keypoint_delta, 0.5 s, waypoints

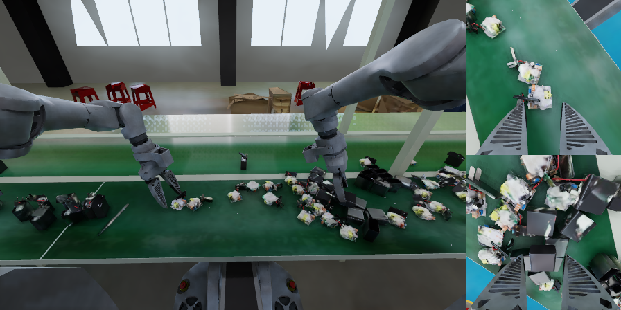R 413 499 516, 41 89 -18, 50 -5 86, 75. L -239 535 517, 30 94 -16, -43 -2 -90, 68. Base. Camera 570, 0 55 84, 100 0 0

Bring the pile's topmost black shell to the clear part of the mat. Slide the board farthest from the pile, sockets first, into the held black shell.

R504513497497500496502500503 L507505503499501499503498507
